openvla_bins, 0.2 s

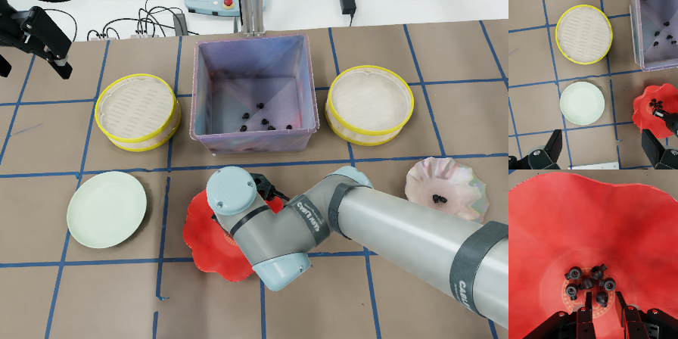R -26 156 778, 5 41 91, 88 42 -23, 31. L -314 -139 476, 5 41 91, 99 7 -8, 89. Camera 791, -5 -41 -91

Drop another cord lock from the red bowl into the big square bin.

127 127 126 128 128 128 0 128 128 128 128 128 128 255
